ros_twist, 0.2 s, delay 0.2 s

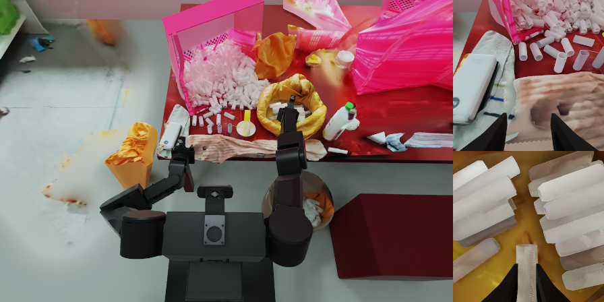R 698 -343 43, 47 -13 -87, -27 -96 0, 16. L 465 160 129, 88 -8 -47, -9 -100 0, 40. Camera -144 -30 1198, 48 0 -88, 2 -100 0

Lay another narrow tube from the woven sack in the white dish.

right_twist: {linear: {x: -0.003, y: -0.002, z: -0.004}, angular: {x: 0.00, y: 0.00, z: 0.00}}
right_gripper: {position: 0.012}
left_twist: {linear: {x: 0.000, y: 0.000, z: 0.000}, angular: {x: 0.00, y: 0.00, z: 0.00}}
left_gripper: {position: 0.040}
